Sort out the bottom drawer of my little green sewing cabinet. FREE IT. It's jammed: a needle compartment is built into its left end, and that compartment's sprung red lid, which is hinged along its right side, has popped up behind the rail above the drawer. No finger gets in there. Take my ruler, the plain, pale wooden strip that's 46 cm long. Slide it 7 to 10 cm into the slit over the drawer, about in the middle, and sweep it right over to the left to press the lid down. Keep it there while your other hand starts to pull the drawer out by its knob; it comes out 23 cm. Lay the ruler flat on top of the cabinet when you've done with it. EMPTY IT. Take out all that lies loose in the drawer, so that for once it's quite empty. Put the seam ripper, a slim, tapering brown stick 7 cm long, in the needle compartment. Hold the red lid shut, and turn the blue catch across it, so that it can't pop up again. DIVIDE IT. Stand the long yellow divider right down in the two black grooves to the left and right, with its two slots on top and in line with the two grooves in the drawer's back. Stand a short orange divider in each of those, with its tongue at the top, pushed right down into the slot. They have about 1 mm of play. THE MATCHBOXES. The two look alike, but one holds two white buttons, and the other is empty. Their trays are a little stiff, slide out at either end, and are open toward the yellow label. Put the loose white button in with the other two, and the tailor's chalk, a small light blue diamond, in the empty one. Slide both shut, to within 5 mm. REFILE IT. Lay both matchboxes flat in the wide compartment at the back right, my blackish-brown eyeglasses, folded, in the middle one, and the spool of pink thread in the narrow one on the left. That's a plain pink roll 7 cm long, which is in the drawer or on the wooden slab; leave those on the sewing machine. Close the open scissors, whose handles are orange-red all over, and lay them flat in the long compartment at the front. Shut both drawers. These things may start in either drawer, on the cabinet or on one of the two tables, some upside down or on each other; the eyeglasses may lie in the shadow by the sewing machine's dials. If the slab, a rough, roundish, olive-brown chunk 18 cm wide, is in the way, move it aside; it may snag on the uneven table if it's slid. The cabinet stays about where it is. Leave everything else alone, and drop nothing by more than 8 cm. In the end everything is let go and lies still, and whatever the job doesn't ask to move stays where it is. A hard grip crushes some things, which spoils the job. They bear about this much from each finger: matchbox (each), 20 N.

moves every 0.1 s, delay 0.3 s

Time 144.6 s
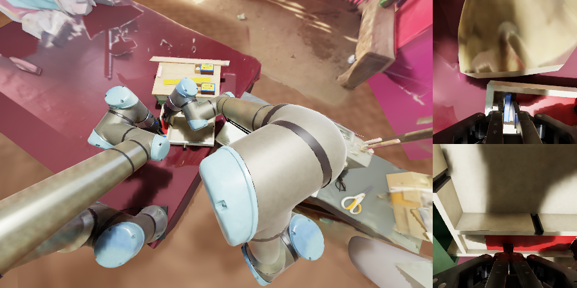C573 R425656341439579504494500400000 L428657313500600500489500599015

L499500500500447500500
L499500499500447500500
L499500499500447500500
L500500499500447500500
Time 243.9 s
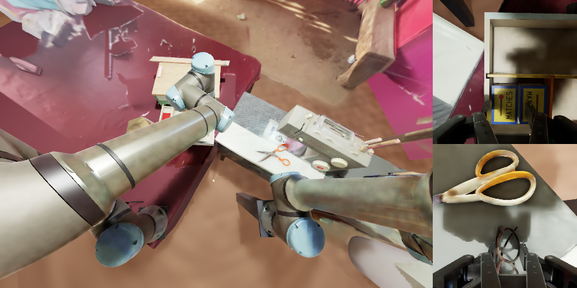C573 R668662249500600500403500476038 L488649340500600498400500505055

R502424500 L429485501
R501423500 L429485502
R499424501 L429486502
R497424502 L428485502
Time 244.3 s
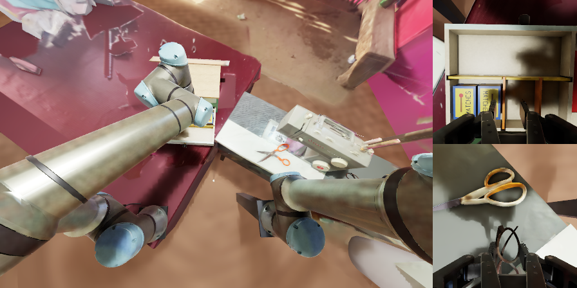C573 R668641249500600500403500476038 L463642340500600499400500505038

R483431510500501500490 L428486501
R469438518 L429485501
R450462528500502500490 L429485502
R441480532500503499490 L429484503
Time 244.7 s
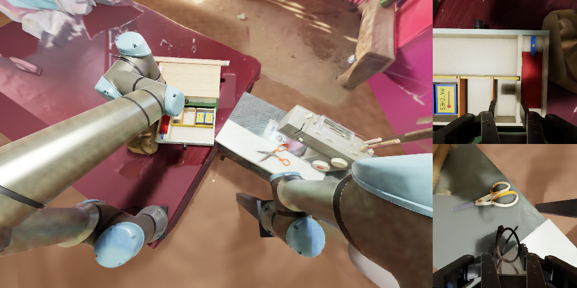C573 R666614250500600500403500476038 L437637341500600498400500505038

R434500534500503500490 L429485502
R434505534500503500490 L429484502
R434510534 L430485502501500500500
R433509534500503500490 L429486502
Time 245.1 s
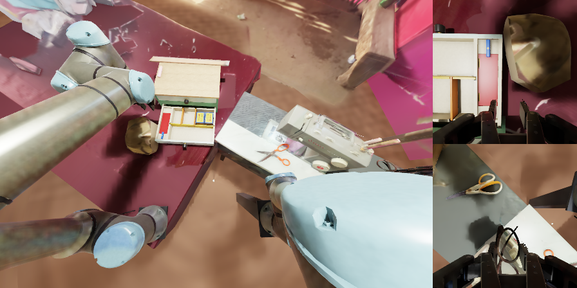C573 R646604261500600500402500480038 L411632341500600498400500505038

R432510533 L437488502
R432509532500503500490 L444489502
R432510530500503499490 L462493501
R432509529500503499490 L473495501
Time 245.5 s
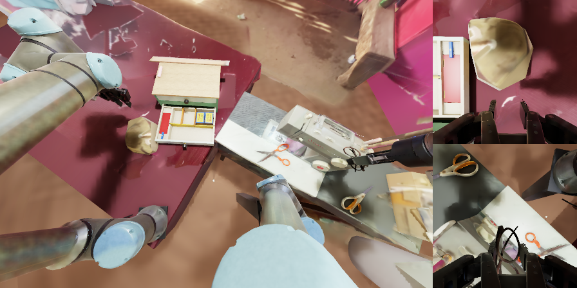C573 R622608273500600500401500483038 L385626342500600499400500505038

R431510528500503500490 L489498501
R431509528 L495499501
R431510527500503500490
R430510526500503500490
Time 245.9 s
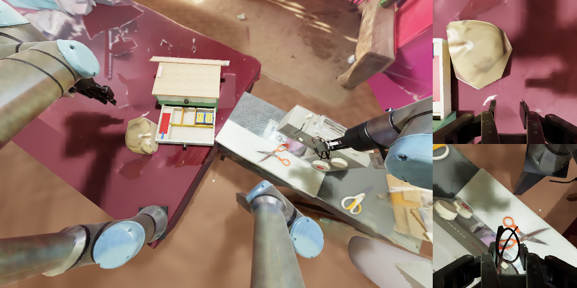C573 R600611283500600500401500486038 L375624342500600499400500505038

R430510525500503500490
R429509525500503500490
R429509524
R429509523500503500490
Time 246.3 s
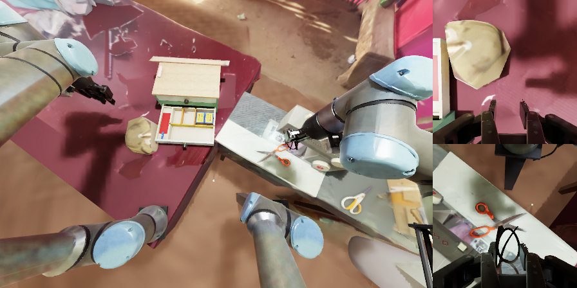C573 R571615294500600500400500490038 L375624342500600499400500505038

R429509522
R428509523500503500490
R428509523500503500490
R429509522500503500490
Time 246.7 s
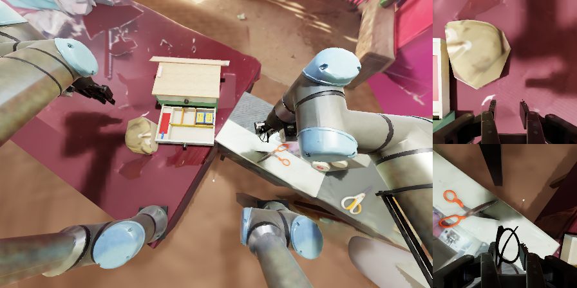C573 R549619301500600500400500493038 L375624342500600499400500505038

R429509522500503500490
R428510522
R428510523500503500490
R428510522
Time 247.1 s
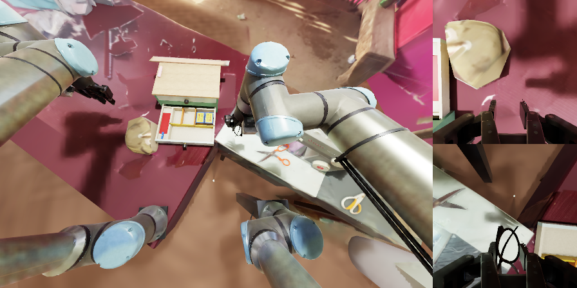C573 R519622310500600499400500497038 L375624342500600499400500505038

R428509522500503500490
R428510522501503500490
R429513523500503500490
R430516524500503500490
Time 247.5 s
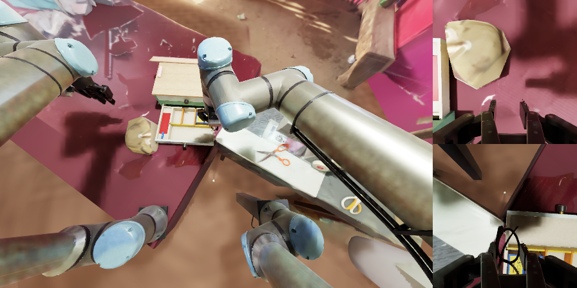C573 R493626319500600499400500500038 L375624342500600499400500505038

R440528529
R450540531
R473549531
R487549527
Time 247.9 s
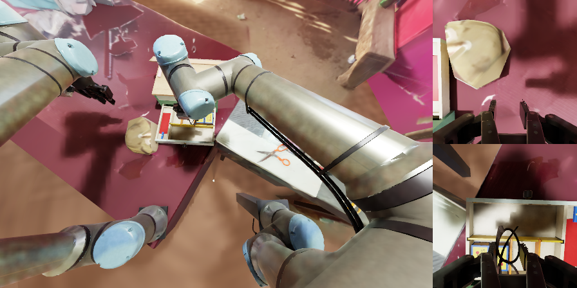C573 R468632328500600500400500504038 L375624342500600499400500505038

R500538518
R500526513
R500510506
R500505503
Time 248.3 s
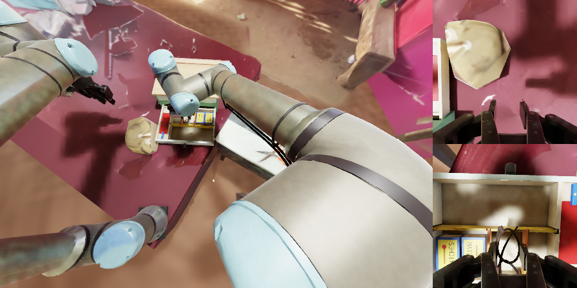C573 R462649338500600499400500504038 L375624342500600499400500505038

hold
hold
hold
hold
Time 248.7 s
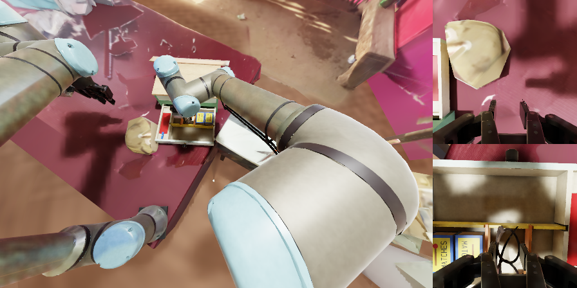C573 R462652339500600499400500504038 L375624342500600499400500505038

hold
R499502504
R499505509
R499513509500499500490
R500519506
R500522502
R501521500
R500517499
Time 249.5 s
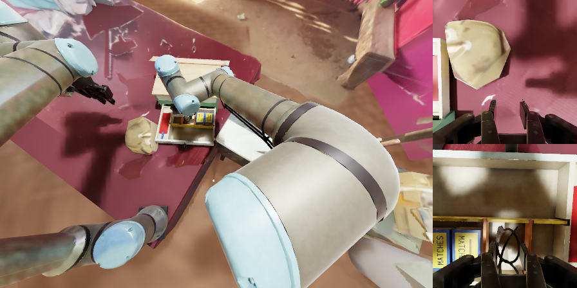C573 R461656342500600500400500503038 L375624342500600499400500505038

R500513499
R500507499500500500514
R501503498500500500506
R501501498500500500506
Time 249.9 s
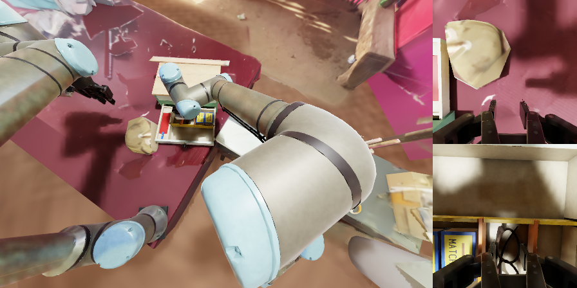C573 R461662342500600500400500503038 L375624342500600499400500505038

hold
hold
hold
hold
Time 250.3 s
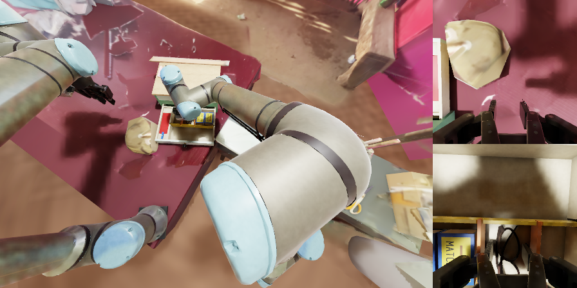C573 R462663342500600500400500503044 L375624342500600499400500505038

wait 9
R500496500 L505500506
R500492499 L511499512
R499486495 L525497527
R499482493 L536496537
R511474483500494500515 L544495547
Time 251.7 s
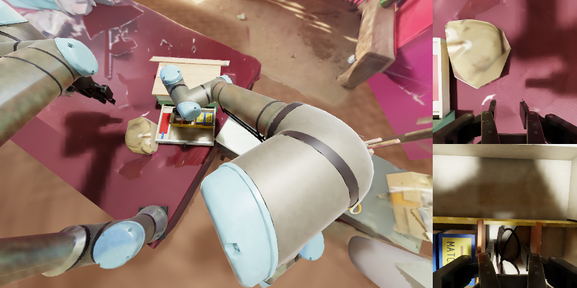C573 R462662342500600500400500503044 L376624344500600499400500505038

R524469474500489500515 L546495549
R546476468500479500515 L547495551
R559488469500473500500 L547495550
R569500471500469500500 L547495550
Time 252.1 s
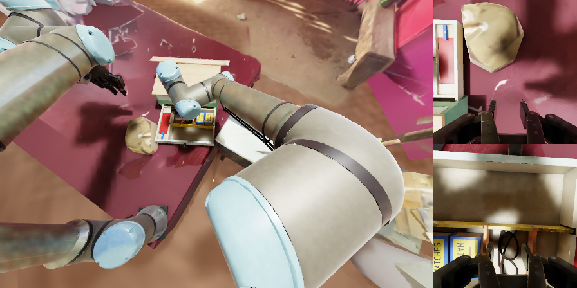C573 R465653336500600500400500497057 L390622359500600499400500505038

R568502472500469500500 L547494550
R569504473500469500500 L547496550
R569504473500468500500 L546496550
R569504474500469500500 L541501543
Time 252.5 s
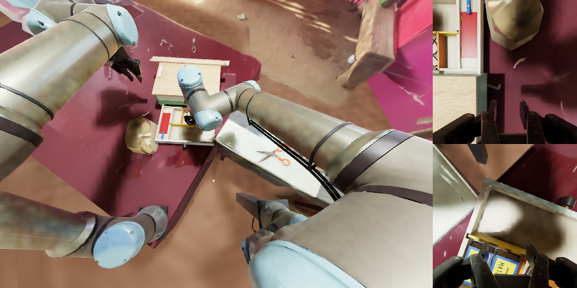C573 R487651325500600500408500462059 L407620378500600499400500505038

R569505473500469500500 L535504537
R570505473500469500500 L520511520
R570505473500468500500 L509514509
R569504473500468500500 L501510500
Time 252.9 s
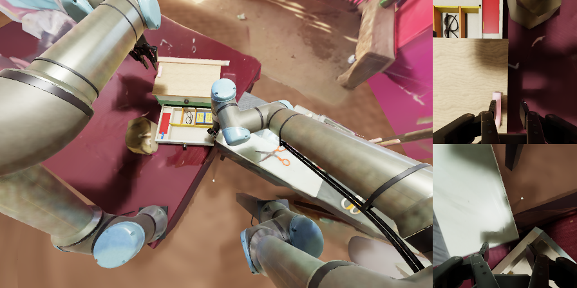C573 R513652314500600499430500429059 L422620394500600499400500505038

R569504473500469500500 L501505500
R569504472501469500500
R569505473501469500500
R568505473500469500500
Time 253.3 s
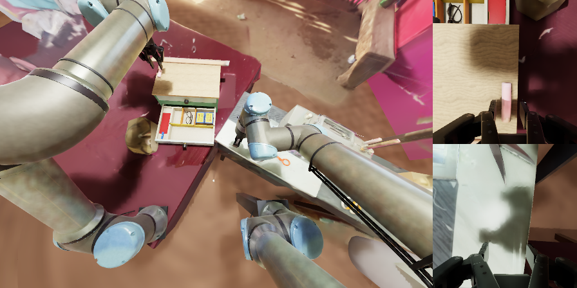C573 R538654304500600499464500407059 L424623397500600499400500505038

R568506473500469500500
R559508476500473500500
R550510479500477500500
R528513489500488500500
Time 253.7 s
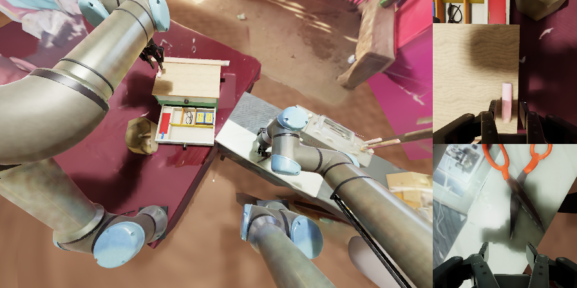C573 R563656294500600500503500400059 L425623396500600499400500505038

R514516495500495500500
R502512500
R501506500
R500500500
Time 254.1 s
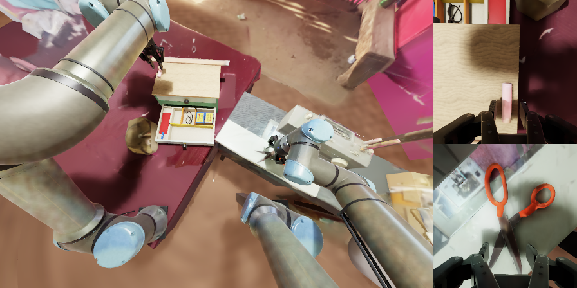C573 R575660288500600501523501403059 L425623396500600499400500505038

hold
L500506501
L501512501
L501516501
L501515500
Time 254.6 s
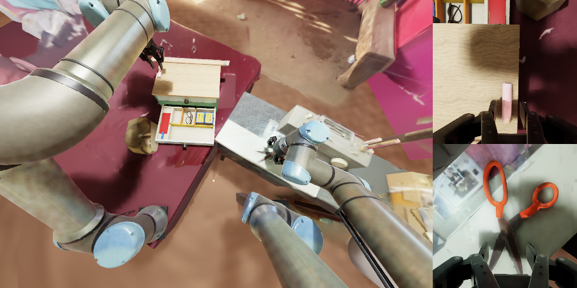C573 R576661288500600500523500403059 L425623396500600499400500505038

L500513500
L500512500
L500507500500501500462
L500503500500501500462
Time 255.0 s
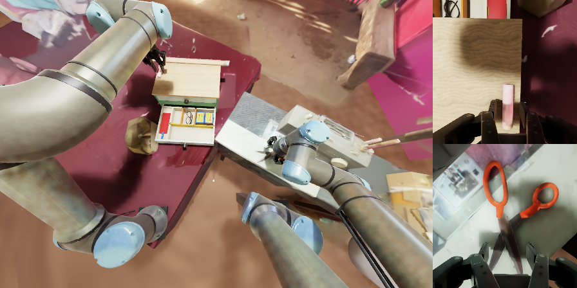C573 R576661288500600500523500403059 L425629397500600499400500505038

L500500500500501500463
L500498499500500499479
L500498500500500499484
L499498500500500500484
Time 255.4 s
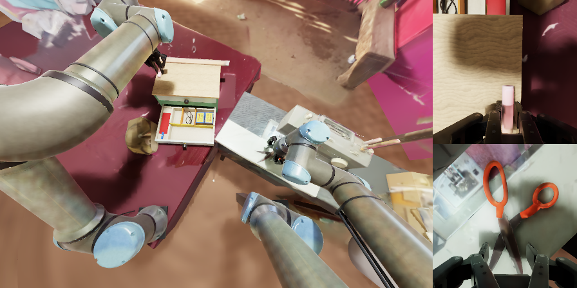C573 R576661288500600500523500403059 L425631397499600499400499505017

L499498500500500500484
hold
hold
hold
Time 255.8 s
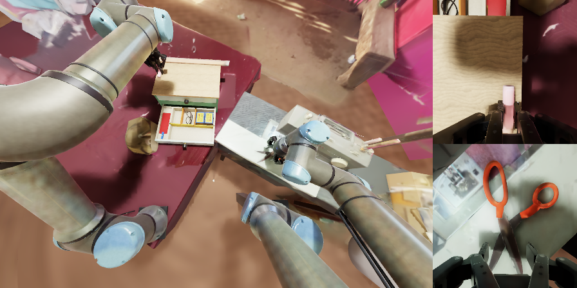C573 R576661288500600500523500403059 L425631397500600499400500505017

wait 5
L500496500
L500492500
L502483494
L505478487
L514480465
L521488446
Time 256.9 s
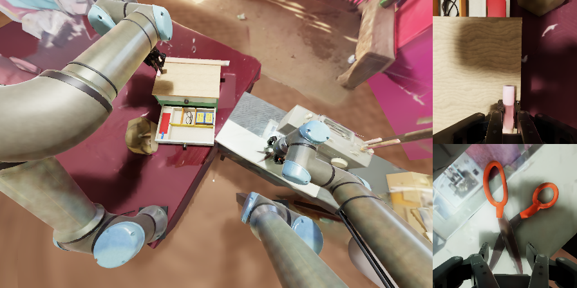C573 R576661288500600500523500403059 L425628396500600499400500505017

L526493433
L526494433
L526498433
L526499433
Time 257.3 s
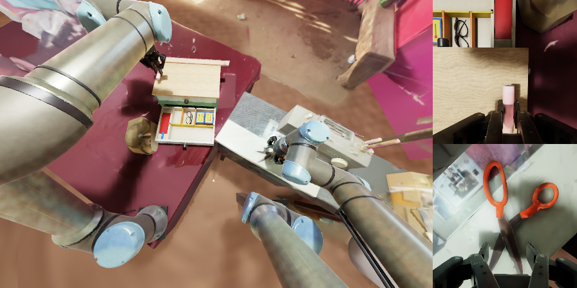C573 R576661288500600500523500403059 L431622380500600499400500505017

L525513436
L524525439
L516547458
L510560475
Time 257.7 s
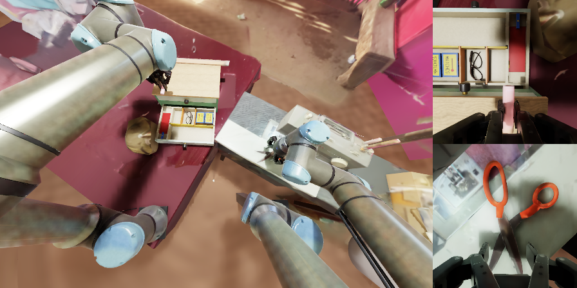C573 R576661288500600500523500403059 L440622355500600499400500505017

L503564491
L502558495
L500540499
L500528499
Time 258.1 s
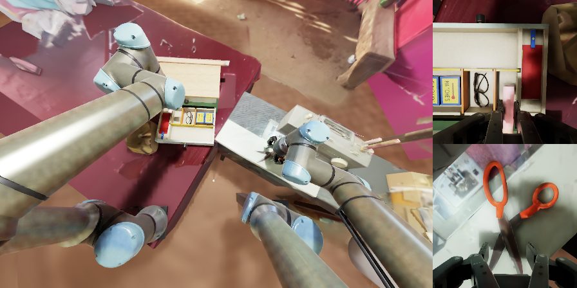C573 R576661288500600500523500403059 L445641344500600500400500505017

L500512499
L500507499
L500502499
L500502499
